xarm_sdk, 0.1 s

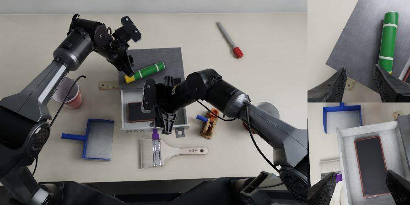R 231 -26 175, 3 46 -89, 100 -9 -2, 79. L 401 59 189, 24 -30 -92, -85 -53 -5, 44. Camera -3 -2 848, 36 -3 -93, -3 -100 2
right.set_servo_cartesian([231.1, -26.1, 175.1, -179.0, -27.4, 84.5])
right.set_gripper_position(669)
left.set_servo_cartesian([401.2, 59.3, 188.6, -176.7, -22.4, -59.2])
left.set_gripper_position(377)

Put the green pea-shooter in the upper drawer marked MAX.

right.set_servo_cartesian([219.1, -39.9, 184.1, -177.8, -33.6, 75.6])
right.set_gripper_position(667)
left.set_servo_cartesian([385.9, 31.5, 197.6, -176.1, -22.4, -64.4])
left.set_gripper_position(378)
